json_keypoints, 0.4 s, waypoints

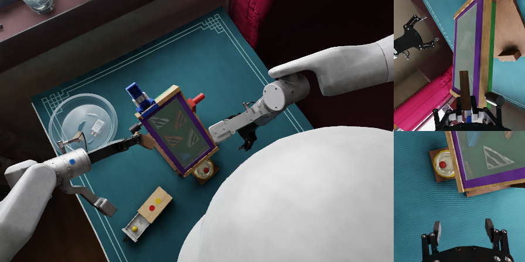R 233 -143 144, 4 33 -94, 100 -2 3, 70. L 347 107 233, 6 -86 -52, 43 49 -76, 14. Camera 124 56 916, 22 -14 -97, -52 -86 0
{"right": {"points": [228.5, -182.3, 256.8, 187.7, -141.8, 142.2, 277.9, -143.4, 145.0]}, "left": {"points": [339.9, 209.2, 294.5, 353.8, 114.8, 219.9, 339.5, 98.4, 245.5]}}

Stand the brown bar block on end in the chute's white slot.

{"right": {"points": [228.5, -182.2, 256.8, 187.6, -141.7, 142.2, 278.1, -143.5, 145.0]}, "left": {"points": [339.6, 180.0, 330.6, 365.0, 91.6, 252.8, 350.1, 81.7, 261.8]}}
